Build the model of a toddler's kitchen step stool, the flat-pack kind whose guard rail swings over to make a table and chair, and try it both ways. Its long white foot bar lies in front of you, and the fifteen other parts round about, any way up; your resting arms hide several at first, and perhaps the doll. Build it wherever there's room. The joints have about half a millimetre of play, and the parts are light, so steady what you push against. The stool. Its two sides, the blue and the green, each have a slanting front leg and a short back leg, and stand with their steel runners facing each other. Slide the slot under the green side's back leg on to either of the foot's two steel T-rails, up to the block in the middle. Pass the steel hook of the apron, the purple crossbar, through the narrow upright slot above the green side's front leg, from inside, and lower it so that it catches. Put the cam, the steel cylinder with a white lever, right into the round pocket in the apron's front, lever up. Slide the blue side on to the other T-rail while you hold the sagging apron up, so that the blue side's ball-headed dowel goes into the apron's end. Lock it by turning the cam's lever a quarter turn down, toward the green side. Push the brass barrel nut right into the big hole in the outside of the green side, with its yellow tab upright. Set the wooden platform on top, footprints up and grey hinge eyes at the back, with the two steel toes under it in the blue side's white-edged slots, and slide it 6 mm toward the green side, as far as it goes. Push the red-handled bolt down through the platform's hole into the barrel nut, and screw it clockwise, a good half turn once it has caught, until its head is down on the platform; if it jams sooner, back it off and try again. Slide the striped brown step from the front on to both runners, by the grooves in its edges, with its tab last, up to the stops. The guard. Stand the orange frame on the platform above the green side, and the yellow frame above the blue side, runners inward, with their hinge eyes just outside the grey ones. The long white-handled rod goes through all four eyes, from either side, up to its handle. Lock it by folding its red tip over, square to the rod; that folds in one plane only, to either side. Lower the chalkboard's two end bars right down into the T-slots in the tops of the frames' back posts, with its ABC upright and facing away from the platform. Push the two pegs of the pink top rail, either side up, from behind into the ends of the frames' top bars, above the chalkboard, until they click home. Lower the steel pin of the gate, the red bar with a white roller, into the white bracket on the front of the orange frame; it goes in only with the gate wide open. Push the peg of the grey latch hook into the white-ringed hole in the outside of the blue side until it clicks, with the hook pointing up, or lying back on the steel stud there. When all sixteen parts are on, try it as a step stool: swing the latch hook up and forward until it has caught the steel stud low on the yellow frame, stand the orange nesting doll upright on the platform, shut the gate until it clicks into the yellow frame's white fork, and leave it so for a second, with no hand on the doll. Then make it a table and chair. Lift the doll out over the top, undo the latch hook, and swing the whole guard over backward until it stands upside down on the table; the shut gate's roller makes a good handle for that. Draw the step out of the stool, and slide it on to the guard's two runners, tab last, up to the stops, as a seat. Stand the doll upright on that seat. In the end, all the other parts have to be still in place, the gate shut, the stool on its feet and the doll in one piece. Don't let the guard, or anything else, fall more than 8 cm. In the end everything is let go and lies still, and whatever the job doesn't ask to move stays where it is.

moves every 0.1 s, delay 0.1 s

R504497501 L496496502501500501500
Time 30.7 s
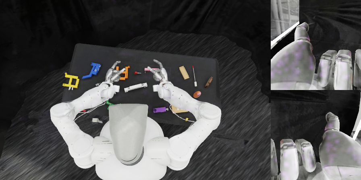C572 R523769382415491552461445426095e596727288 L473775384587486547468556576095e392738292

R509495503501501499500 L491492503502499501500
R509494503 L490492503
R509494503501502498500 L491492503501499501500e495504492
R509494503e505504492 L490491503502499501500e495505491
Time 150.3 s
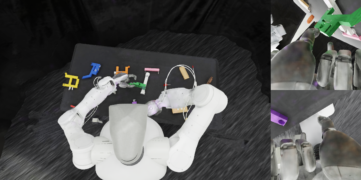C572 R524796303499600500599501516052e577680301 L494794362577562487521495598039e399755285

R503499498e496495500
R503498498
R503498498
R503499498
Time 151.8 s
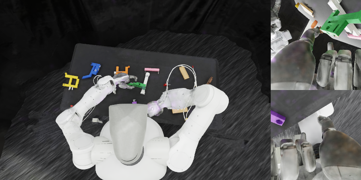C572 R525795302499600500599502516052e577678300 L494789357571568481533491594039e397752286

L500496490503507504500
L501496488504509505500
L501496487504509505500
L500497491503507504500
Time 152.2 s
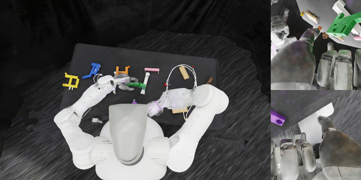C572 R525795302499600500599502516052e577678300 L494788353565572478543488589039e396750287

L500498491503507504506
L501499487504509505506
L501499486504510505500
L500499492503506503500
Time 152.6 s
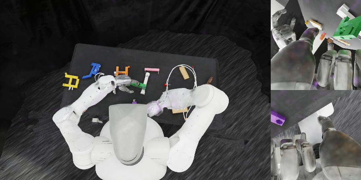C572 R525795302499600500599502516052e577678300 L495787348558578474555487583044e395748288

L500501491503506503500
L501502487504509505500
L501501486504510506500
L500501492503506503500
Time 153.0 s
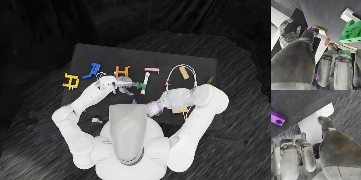C572 R525795302499600500599502516052e577678300 L495787342548583472566486574044e394745289

L500502492503506503506e498492505
L501504488504509505506e499490507
L501503488504510505500
L500503491503507503500
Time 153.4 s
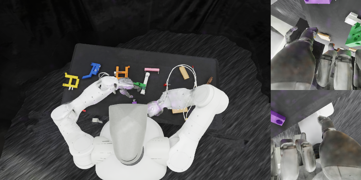C572 R525795302499600500599502516052e577678300 L495789338541586472574487566048e394743291

L501504491503506503500
L501506489503508504500
L501506487504509505500
L501505490503507504500e500490507
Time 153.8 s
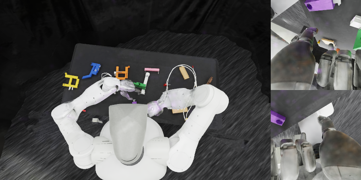C572 R525795302499600500599502516052e577678300 L495791334533590472581488557049e395742292

L501506491503507504505e501489508
L501506491504508504505
L501508488504508504500
L501508489503507504500
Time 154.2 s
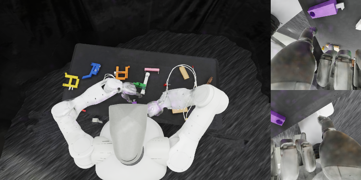C572 R525795302499600500599502516052e577678300 L495794329525593473588490547052e395739295

L501508490503507504500
L501509490503508504500e503490508
L501509490503508503500e503488509
L501507492503506503500
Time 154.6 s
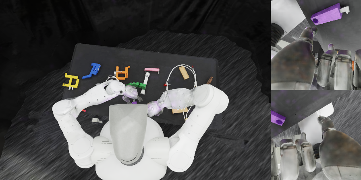C572 R525795302499600500599502516052e577678300 L495798325516596476593493537052e397737297

L501507492503505503500
L500507494502505502500
L500507495502504502500
L501506495502503502500e504490508
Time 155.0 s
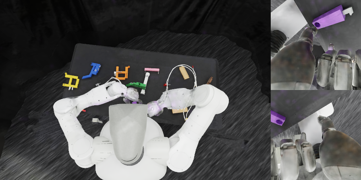C572 R525795302499600500599502516052e577678300 L496801322511597478596495529052e398735299

L501506495501503502500e504488509
L500504497501503501500
L500504497501503501500
L500504497501503501500
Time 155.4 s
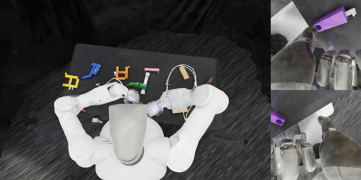C572 R525795302499600500599502516052e577678300 L496803320508598479597497525052e399733301

L501504497501502501500
L501504497501502501500e504490507
L500504497e504488508
L500502499501501501500
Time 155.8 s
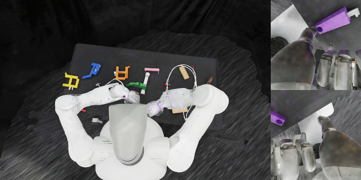C572 R525795302499600500599502516052e577678300 L496805319506598480598498522052e401731303

L500502499
L500502499501501501500
L500503498501502501500
L500503498e505492506
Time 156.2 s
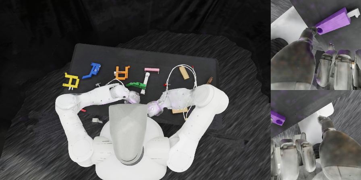C572 R525795302499600500599502516052e577678300 L496806318505598482598499520052e402729304

L500503498501502501500e505490506
L501503499
L501503498
L500503498500501501500
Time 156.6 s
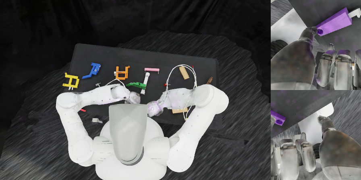C572 R525795302499600500599502516052e577678300 L496807317503598482598500518052e403727305

L500503499e504493505
Le503493504
hold
hold
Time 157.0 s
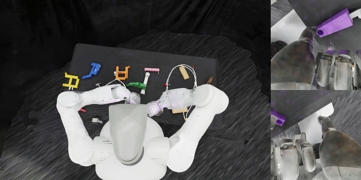C572 R525795302499600500599502516052e577678300 L496808317502598482599501517052e404726306

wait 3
L499505499501500499500
L499509499
L499512498
L501514498
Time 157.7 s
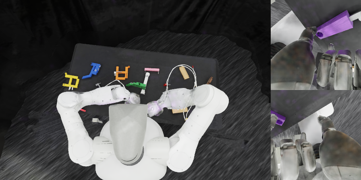C572 R525795302499600500599502516052e577678300 L495810317503599483598500517052e404727306

L501514498500499500500
L500510498e506497504
L500509499e506495505
L501509500
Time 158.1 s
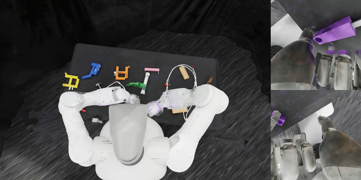C572 R525795302499600500599502516052e577678300 L495815316503599483598500518052e406728307

L501507498500500499494
L501504498500500499494
L501503498500500500488
L502502497500500500491e504495504
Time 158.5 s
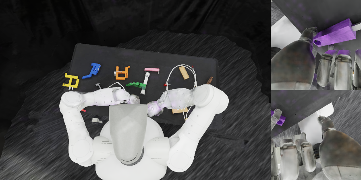C572 R525795302499600500599502516052e577678300 L496818315504599483598499518044e407728307

L502501497500500500493e505494504
hold
L501500499500500500464
L501500500500500500465
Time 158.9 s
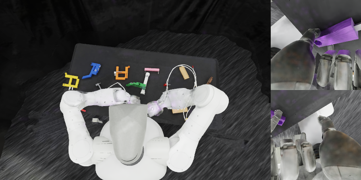C572 R525795302499600500599502516052e577678300 L496818315504599484598499518031e408727308

L500500500500500500472
L500500500500500500472
L500500500500500500472
L500495500
L500491500
L500488500
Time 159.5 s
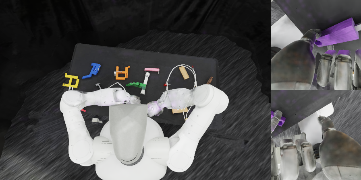C572 R525795302499600500599502516052e577678300 L496817315504599483598499518031e408727308

L500487500
L500486501
L499491501e501489503
L499493501e502489503
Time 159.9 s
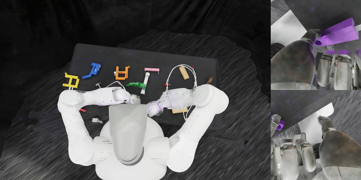C572 R525795302499600500599502516052e577678300 L496812315504599483598499518031e406724308

L501492500
L501495500
hold
hold
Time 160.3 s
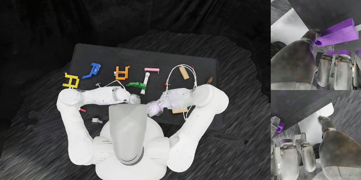C572 R525795302499600500599502516052e577678300 L496810314504599483598499518031e406721309

hold
R499498502499501501500 L500494502499499500490
R499495503499503501500 L500488503498498500490
R499495504499504501500 L500487503497498500490
R499496504498504502500 L500488503497498500490
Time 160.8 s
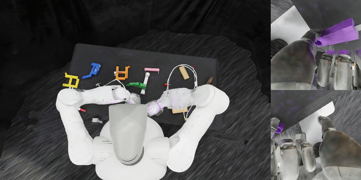C572 R525794303497600498599503513052e578678300 L497806315504598481598500520031e406719308

R499496504498504502500 L500487503497497500490
R500495504498504502500 L500486503497497500490
R499495505498504502500 L499486504497497500490e499488501
R499496505498504502500 L500486504497497500490e500488501
